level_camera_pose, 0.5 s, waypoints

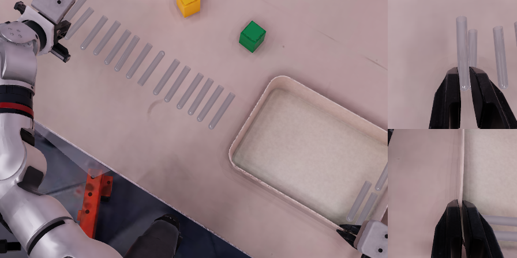R 233 879 70, -64 65 42, 45 -13 88, 4. L -223 882 423, 25 76 60, 82 16 -55, 11. Camera 922, 0 97 26, 100 0 0
R558720268436565542545487588004 L444720356525576560582516445011

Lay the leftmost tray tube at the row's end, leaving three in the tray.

R558720268437565542546488588000 L440724355525576560583515446000
